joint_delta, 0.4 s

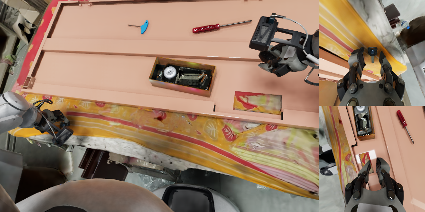R joints 31 -19 -30 -90 -5 -51 35, 463 -285 183, 23 62 -75, 94 -35 0, 15. L joints -68 -29 97 -115 97 -40 6, 307 435 49, 9 8 -99, -77 63 -2, 39. Camera 148 -198 732, 32 31 -90, 11 -95 -29

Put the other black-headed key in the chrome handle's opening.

R500500500500500500500501 L538491482509490513489493
